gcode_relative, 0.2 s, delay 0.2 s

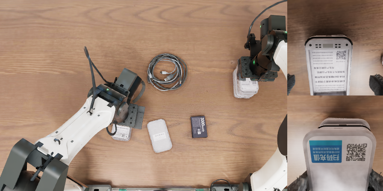R 368 -287 79, 6 1 -100, -2 -100 -1, 60. L 238 118 62, 9 -5 -99, -19 -98 3, 79. Camera 26 38 890, 33 2 -95, 0 -100 -2

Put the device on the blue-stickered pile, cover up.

T1 G91 G1 X-0.3 Y0.6 Z-0.4 A0.0 B0.0 C0.0 S52.8
T2 G91 G1 X0.0 Y-0.4 Z-0.3 A0.0 B0.0 C0.0 S80.0
